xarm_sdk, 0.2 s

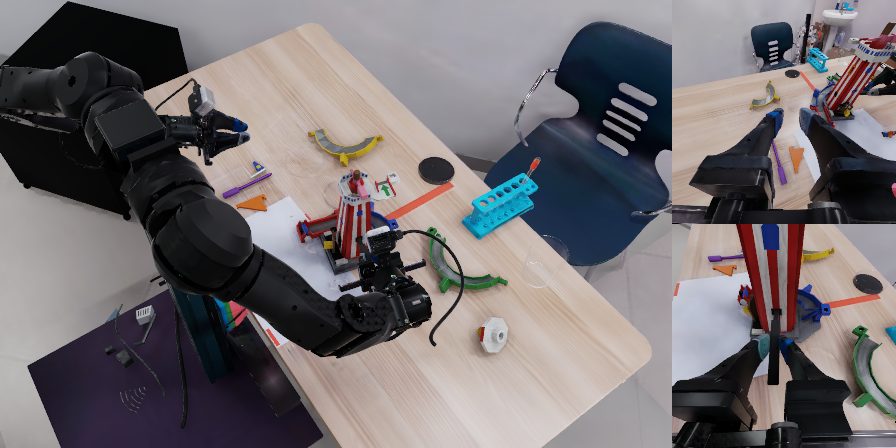R 314 -93 83, 21 83 -52, 97 -25 -1, 11. L 236 215 202, 90 -34 -27, -35 -94 0, 20. Camera -98 -572 1094, 33 47 -82, 83 -56 1
right.set_servo_cartesian([314.4, -93.0, 82.7, -179.3, -58.8, 75.1])
right.set_gripper_position(103)
left.set_servo_cartesian([236.3, 215.4, 202.2, -179.9, -74.5, -20.5])
left.set_gripper_position(177)

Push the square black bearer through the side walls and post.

right.set_servo_cartesian([315.0, -88.6, 82.7, -180.5, -58.9, 76.5])
right.set_gripper_position(0)
left.set_servo_cartesian([236.3, 215.2, 202.3, -180.1, -74.4, -20.5])
left.set_gripper_position(183)
